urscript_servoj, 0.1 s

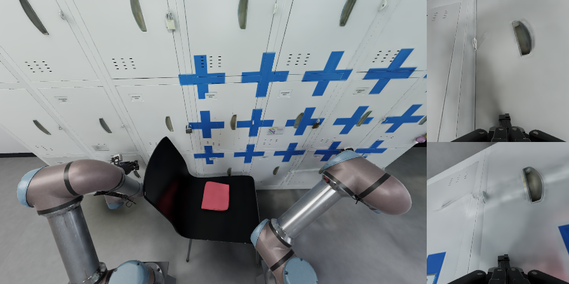R joints 31 -40 91 -186 -64 -23, 634 -871 51, 71 -33 -63, 42 91 0, 0. L joints 105 -50 121 -215 -107 21, 628 524 65, 83 -9 -56, 18 98 11, 0. Camera -51 -15 982, 68 1 -73, -1 -100 -2
servoj([0.5423, -0.6981, 1.5804, -3.2442, -1.1250, -0.3946]) # right
rq_move(255) # right
servoj([1.8331, -0.8786, 2.1144, -3.7450, -1.8729, 0.3587]) # left
rq_move(255) # left

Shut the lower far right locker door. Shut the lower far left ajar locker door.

servoj([0.5482, -0.6943, 1.5730, -3.2422, -1.1264, -0.3917]) # right
rq_move(254) # right
